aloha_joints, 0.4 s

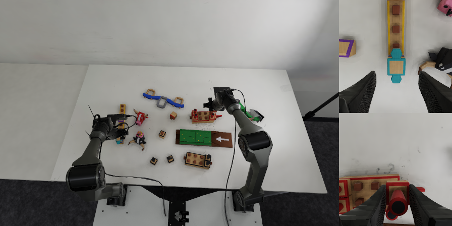R joints 15 117 -92 -5 54 15, 456 -189 88, 28 0 -96, 5 -100 1, 31. L joints 9 84 -48 -3 51 5, 266 333 84, 13 1 -99, 9 -100 0, 60. Camera -81 34 996, 48 3 -88, 4 -100 -1
[0.156, 1.471, -0.845, -0.058, 0.893, 0.092, 0.60, 0.261, 2.040, -1.610, -0.084, 0.943, 0.254, 0.31]

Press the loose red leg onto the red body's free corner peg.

[0.156, 1.471, -0.845, -0.058, 0.893, 0.092, 0.59, 0.274, 2.056, -1.592, -0.073, 0.893, 0.246, 0.00]
